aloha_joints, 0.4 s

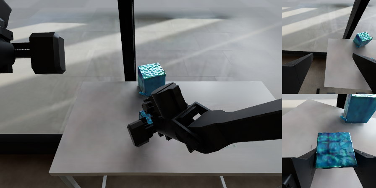R joints 36 107 50 15 9 7, 385 -4 56, 68 30 -67, 42 -91 1, 52. L joints 0 70 74 -45 0 1, 353 250 307, 76 0 -65, -1 -100 -1, 86. Camera 55 49 495, 71 -5 -70, -7 -100 0
[0.001, 1.223, 1.294, -0.779, -0.006, 0.010, 1.00, 0.630, 1.869, 0.868, 0.260, 0.152, 0.123, 0.60]

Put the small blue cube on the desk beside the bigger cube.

[0.001, 1.223, 1.294, -0.779, -0.006, 0.010, 1.00, 0.635, 1.921, 0.837, 0.339, 0.155, 0.137, 0.13]
